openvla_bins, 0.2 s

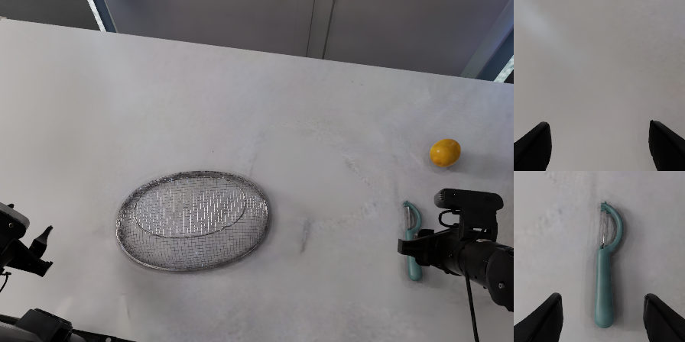R 295 118 636, 3 2 100, 100 8 -3, 56. L -411 92 692, 3 -37 93, 80 56 20, 70. Camera 732, 0 -50 -86

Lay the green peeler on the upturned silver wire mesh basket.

128 128 128 128 128 128 142 128 128 128 128 128 128 179
